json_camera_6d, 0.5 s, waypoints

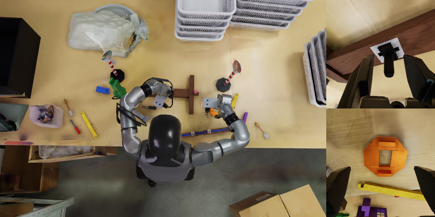R 282 3 1320, -2 23 97, 18 -96 23, 81. L 29 -87 1338, 21 0 98, -86 -47 18, 37. Camera 1340, 0 -22 -98
{"right": {"position": [0.282, 0.003, 1.320], "rotation": [-0.984, -0.175, 0.026, 0.176, -0.958, 0.228], "gripper": 0.081}, "left": {"position": [0.029, -0.087, 1.338], "rotation": [-0.461, 0.882, 0.097, -0.863, -0.471, 0.181], "gripper": 0.037}}

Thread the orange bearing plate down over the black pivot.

{"right": {"position": [0.284, -0.001, 1.318], "rotation": [-0.982, -0.187, 0.032, 0.189, -0.958, 0.214], "gripper": 0.082}, "left": {"position": [0.030, -0.089, 1.336], "rotation": [-0.453, 0.885, 0.103, -0.866, -0.465, 0.186], "gripper": 0.037}}
